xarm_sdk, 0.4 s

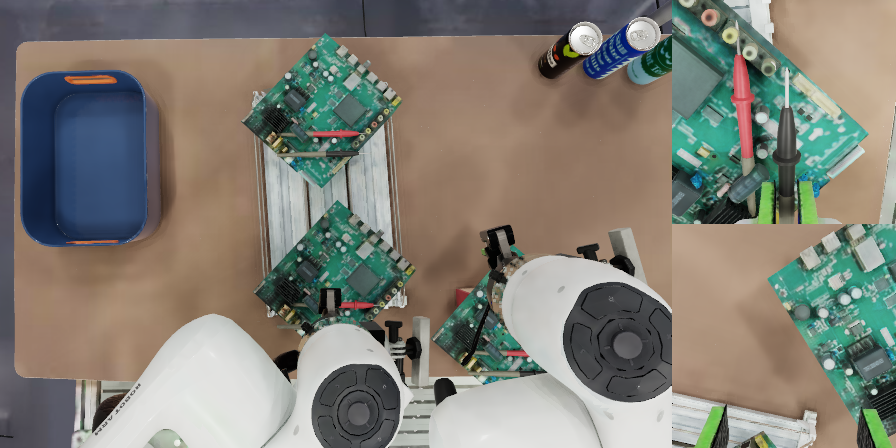R 405 -218 215, 4 -13 -99, -96 -28 0, 73. L 329 12 149, 0 8 -100, -100 1 0, 11. Camera 455 0 846, 4 -1 -100, -1 -100 1
right.set_servo_cartesian([405.2, -218.4, 215.4, -179.7, -8.0, -74.0])
right.set_gripper_position(734)
left.set_servo_cartesian([329.4, 12.0, 148.6, 179.9, 4.8, -90.6])
left.set_gripper_position(113)

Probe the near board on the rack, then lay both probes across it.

right.set_servo_cartesian([410.2, -243.9, 218.8, -179.7, -9.3, -71.7])
right.set_gripper_position(850)
left.set_servo_cartesian([322.8, -1.8, 132.0, 180.0, 4.8, -90.4])
left.set_gripper_position(0)
